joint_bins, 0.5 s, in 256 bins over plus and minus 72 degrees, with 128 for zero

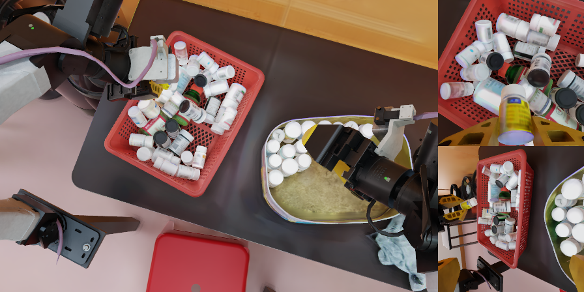R joints 18 90 78 -43 -39 33, 337 -94 229, 24 74 -64, 7 -66 -74, 85. L joints -3 88 68 -47 26 57, 345 220 152, 33 -45 -83, -89 -45 -11, 24. Camera 164 8 768, 19 8 -98, 44 -90 1

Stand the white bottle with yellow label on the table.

137 142 117 178 114 158 228 126 115 107 159 129 102 51
